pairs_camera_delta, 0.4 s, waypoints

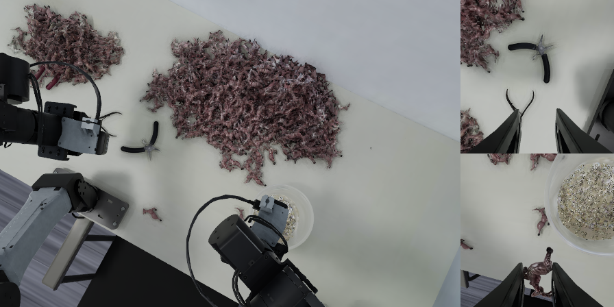R 27 167 615, -16 -7 98, 90 39 18, 29. L -286 -36 629, 35 6 93, -14 99 -1, 35. Camera 753, 0 -15 -99

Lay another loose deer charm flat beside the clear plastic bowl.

R: position x=+44 y=+97 z=+35 rotation rx=-5.5 ry=+10.4 rz=+10.0 grip=-6 | L: grip=+1
